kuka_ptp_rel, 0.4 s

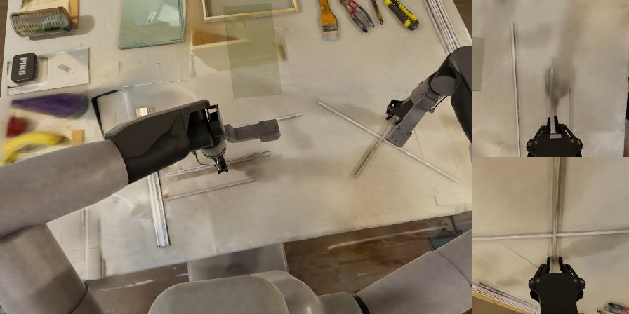R joints 119 68 -134 -65 -1 -49 69, 427 -538 12, 6 -6 -100, 74 67 0, 21. L joints -125 10 127 -96 -92 50 -31, 373 -16 36, 0 -9 -100, -100 -6 0, 10. Camera 154 -23 796, 29 -4 -96, -16 -99 -1

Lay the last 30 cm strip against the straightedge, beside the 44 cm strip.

R: PTP_REL {A1 -2.49, A2 0.20, A3 3.79, A4 0.77, A5 -0.21, A6 -0.31, A7 1.50}
R: GRIP(20.8)
L: GRIP(0.0)
